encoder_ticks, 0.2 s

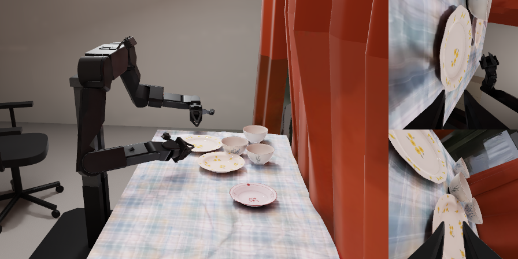R joints -2 27 33 -104 42 17 -9, 370 -51 91, 62 76 -21, 47 -14 87, 24. L joints 5 -41 0 71 106 -9 -88, 358 345 76, 15 -89 -43, 9 -42 90, 24. Camera 566 -1766 813, -10 93 -34, 99 10 0
2028,2358,2420,870,2530,2246,1944,24,2107,1583,2043,2858,3251,1949,1047,24

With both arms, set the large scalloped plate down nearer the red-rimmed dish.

1956,2380,2508,867,2639,2282,1896,25,2113,1576,2037,2853,3249,1949,1050,24
